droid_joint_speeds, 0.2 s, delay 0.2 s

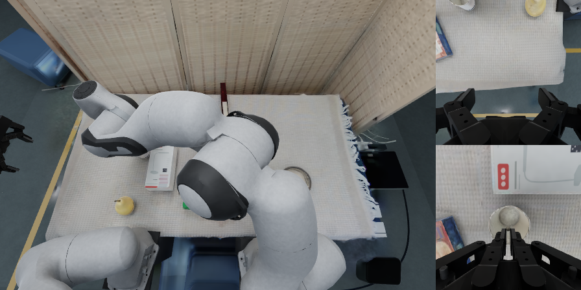R joints 31 38 29 -93 -21 125 109, 400 309 136, 0 -1 -100, -100 -5 0, 6. L joints 16 -38 28 -144 18 109 77, 246 530 333, 0 0 -100, -100 -1 0, 85. Camera 79 -67 884, 40 2 -91, 7 -100 1

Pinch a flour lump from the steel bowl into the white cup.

[0.05, 0.14, -0.08, -0.01, -0.06, 0.16, 0.03, 1.00, 0.00, 0.00, 0.00, 0.00, 0.00, 0.00, 0.00, 0.00]
